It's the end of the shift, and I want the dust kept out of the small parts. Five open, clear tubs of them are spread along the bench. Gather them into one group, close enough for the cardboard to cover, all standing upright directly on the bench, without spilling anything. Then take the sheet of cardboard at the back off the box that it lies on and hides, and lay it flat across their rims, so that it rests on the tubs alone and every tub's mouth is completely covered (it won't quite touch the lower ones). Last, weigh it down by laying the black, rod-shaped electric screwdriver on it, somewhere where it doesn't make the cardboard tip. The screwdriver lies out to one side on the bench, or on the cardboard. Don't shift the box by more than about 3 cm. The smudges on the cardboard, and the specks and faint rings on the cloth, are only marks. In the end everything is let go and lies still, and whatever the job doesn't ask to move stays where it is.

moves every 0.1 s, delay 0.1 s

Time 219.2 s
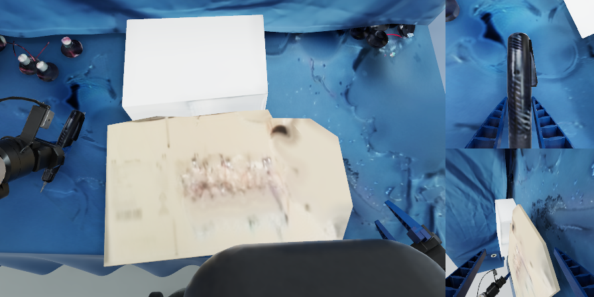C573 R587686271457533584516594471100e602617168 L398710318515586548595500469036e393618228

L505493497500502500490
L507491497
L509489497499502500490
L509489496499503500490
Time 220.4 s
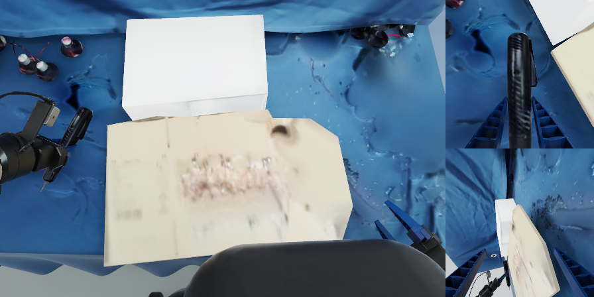C573 R587686271457533584516594471100e602617168 L407697315519586546592500462036e388609225

L508489497500502500490
L509490497500503500490
L510491496
L511491496500502500490
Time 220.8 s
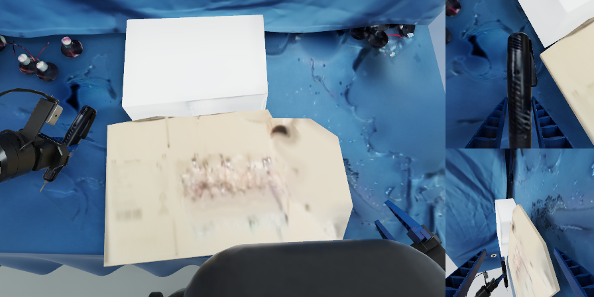C573 R587686271457533584516594471100e602617168 L411693314521587546591500459036e387605224

L510490496500503501490
L509491496500503500490
L510491496
L510491496499502500490
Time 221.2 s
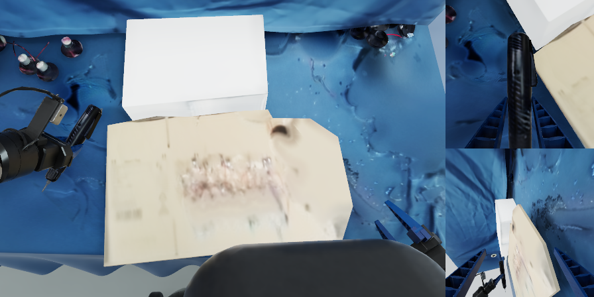C573 R587686271457533584516594471100e602617168 L415689313522586545590500456036e386602224

L510491497
L512493497500502500490
L513496496501503500490
L514498495500503500490
